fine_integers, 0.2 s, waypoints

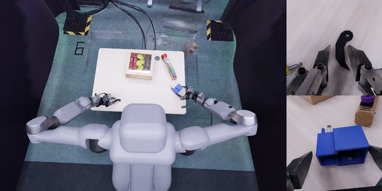R 448 -287 32, 54 68 -50, 78 -62 0, 87. L 344 244 13, 33 -63 -70, -88 -47 0, 27. Camera -40 0 1374, 30 1 -95, 4 -100 0
44850,-28716,3233,-21608,-10391,-12425,8704,34381,24429,1279,22103,-13332,9231,2700

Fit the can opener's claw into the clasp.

45354,-28406,2843,-21640,-10369,-12435,8759,34273,24404,984,22125,-13343,9157,2766
